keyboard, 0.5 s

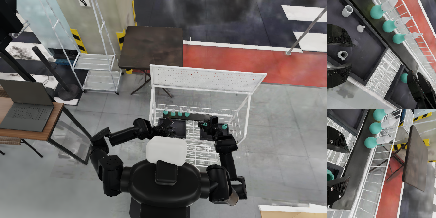R 323 1234 605, -26 59 76, 95 0 32, 49. L 93 1242 527, 56 73 39, 57 0 -82, 34. Camera 1335, 1 87 50, 100 -2 0

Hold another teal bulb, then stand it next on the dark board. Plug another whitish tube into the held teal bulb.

R> d18 r1 s11 e2
